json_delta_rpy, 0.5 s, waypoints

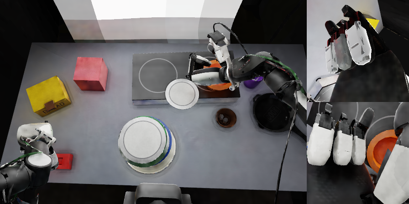R 588 -144 190, 78 -15 -61, 30 -76 57, 37, tips 43 103 67, 46 40 74, 26 75 5, 39 74 -10, 51 73 -28. L 257 369 113, -20 -6 -98, 85 49 -20, 75, tips 14 -123 79, 16 -22 82, 18 -73 13, 35 -73 3, 51 -72 -7. Camera 150 -8 870, 36 4 -93, 2 -100 -4

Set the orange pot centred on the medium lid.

{"right": {"position": {"x": -21.1, "y": -13.4, "z": -28.4}, "rotation": {"roll": 8.2, "pitch": 19.0, "yaw": -20.5}, "grip": 0.44, "thumb": {"thumb_x": 0.0, "thumb_y": -0.3, "thumb_z": 0.0}, "index": {"index_x": 0.0, "index_y": 0.4, "index_z": -0.1}}, "left": {"position": {"x": -15.2, "y": 44.7, "z": -17.6}, "rotation": {"roll": 16.9, "pitch": -2.8, "yaw": -16.3}, "grip": 0.85, "thumb": {"thumb_x": 0.1, "thumb_y": 0.5, "thumb_z": 0.0}, "index": {"index_x": 0.0, "index_y": -0.2, "index_z": 0.0}, "middle": {"middle_x": 0.0, "middle_y": 0.0, "middle_z": -0.1}}}
